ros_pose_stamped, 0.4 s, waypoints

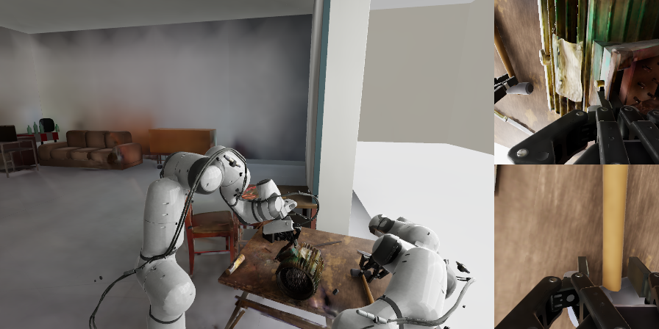R 737 -265 34, -18 45 -88, -21 85 48, 46. L 571 51 227, 28 -35 -90, 1 93 -36, 6. Camera -499 -203 840, 89 41 -22, 42 -91 0
right_pose: {position: {x: 0.7371, y: -0.2655, z: 0.0339}, orientation: {x: 0.123, y: -0.961, z: -0.240, w: 0.061}}
right_gripper: {position: 0.0462}
left_pose: {position: {x: 0.5713, y: 0.0507, z: 0.2269}, orientation: {x: -0.022, y: 0.973, z: -0.182, w: 0.138}}
left_gripper: {position: 0.0063}

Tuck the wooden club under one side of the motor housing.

right_pose: {position: {x: 0.7381, y: -0.2635, z: 0.0350}, orientation: {x: 0.124, y: -0.961, z: -0.239, w: 0.061}}
right_gripper: {position: 0.0459}
left_pose: {position: {x: 0.5670, y: -0.0173, z: 0.2337}, orientation: {x: -0.011, y: 0.986, z: -0.089, w: 0.143}}
left_gripper: {position: 0.0004}
